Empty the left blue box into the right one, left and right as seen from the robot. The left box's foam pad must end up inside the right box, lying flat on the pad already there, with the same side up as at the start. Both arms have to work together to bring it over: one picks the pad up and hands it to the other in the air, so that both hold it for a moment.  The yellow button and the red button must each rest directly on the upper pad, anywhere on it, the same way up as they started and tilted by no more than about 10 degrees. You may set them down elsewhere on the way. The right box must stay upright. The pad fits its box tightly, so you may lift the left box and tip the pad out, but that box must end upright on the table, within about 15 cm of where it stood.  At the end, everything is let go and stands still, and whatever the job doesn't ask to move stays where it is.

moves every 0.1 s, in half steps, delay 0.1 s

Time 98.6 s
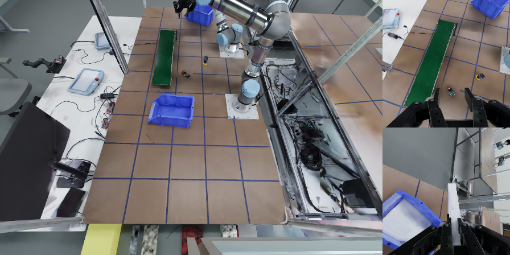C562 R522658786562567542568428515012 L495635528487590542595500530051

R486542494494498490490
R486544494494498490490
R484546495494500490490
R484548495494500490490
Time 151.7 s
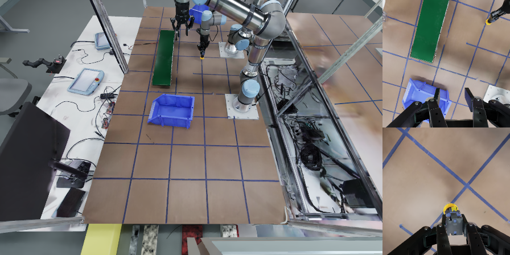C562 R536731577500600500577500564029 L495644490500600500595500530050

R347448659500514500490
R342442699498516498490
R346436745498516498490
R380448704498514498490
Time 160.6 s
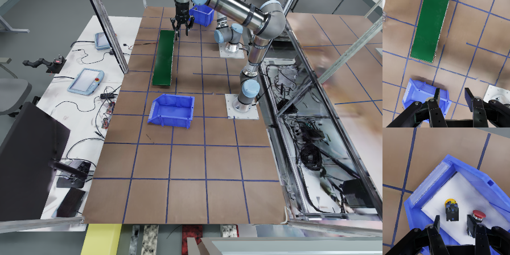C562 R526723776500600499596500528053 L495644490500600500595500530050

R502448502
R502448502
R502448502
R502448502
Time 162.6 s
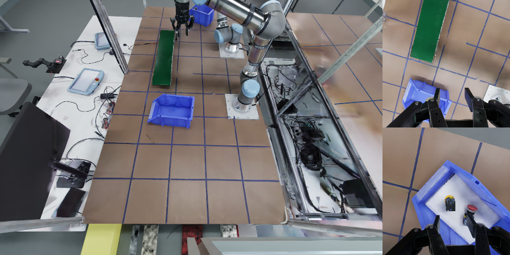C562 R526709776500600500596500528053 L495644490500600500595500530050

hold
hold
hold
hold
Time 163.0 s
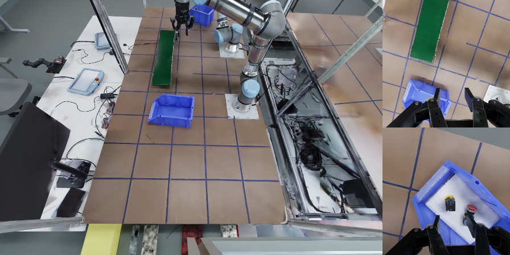C562 R526709776500600500596500528053 L495644490500600500595500530050

hold
hold
hold
hold
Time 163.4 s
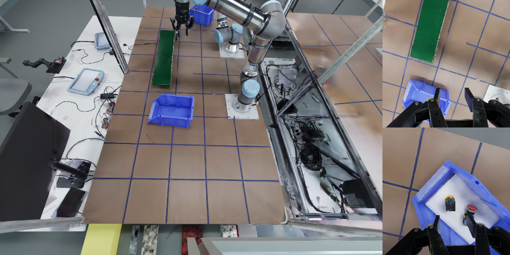C562 R526709776500600500596500528053 L495644490500600500595500530050

done
